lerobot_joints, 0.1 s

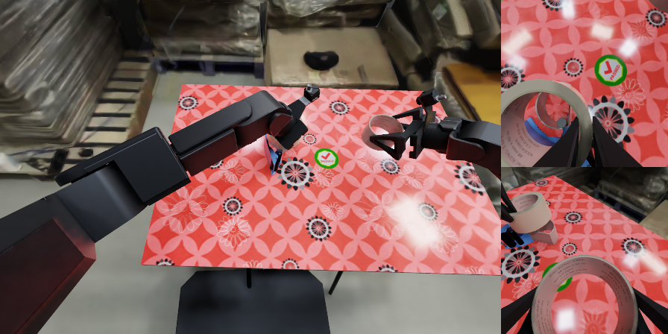R joints -15 54 24 -81 -48 38 19, 562 -323 141, 60 60 -53, 70 -71 0, 82. L joints 42 -8 -64 79 44 0 -57, 568 -107 114, 28 -52 -81, -85 -53 6, 14. Torso joints 47. Base. Camera 214 27 576, 49 -3 -87, -2 -100 2
{"right_j1.pos": -14.6, "right_j2.pos": 53.5, "right_j3.pos": 24.0, "right_j4.pos": -80.5, "right_j5.pos": -47.9, "right_j6.pos": 37.9, "right_j7.pos": 18.8, "right_grip.pos": 82, "left_j1.pos": 42.4, "left_j2.pos": -8.1, "left_j3.pos": -64.3, "left_j4.pos": 79.0, "left_j5.pos": 44.0, "left_j6.pos": 0.4, "left_j7.pos": -57.0, "left_grip.pos": 14, "t1.pos": 47.2, "forward.pos": 0.0, "left.pos": 0.0, "turn_left.pos": 0.0}

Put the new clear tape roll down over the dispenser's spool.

{"right_j1.pos": -14.6, "right_j2.pos": 53.5, "right_j3.pos": 24.0, "right_j4.pos": -80.5, "right_j5.pos": -47.9, "right_j6.pos": 37.9, "right_j7.pos": 18.8, "right_grip.pos": 41, "left_j1.pos": 42.7, "left_j2.pos": -7.9, "left_j3.pos": -64.7, "left_j4.pos": 78.8, "left_j5.pos": 43.7, "left_j6.pos": 0.4, "left_j7.pos": -57.0, "left_grip.pos": 0, "t1.pos": 47.2, "forward.pos": 0.0, "left.pos": 0.0, "turn_left.pos": 0.0}
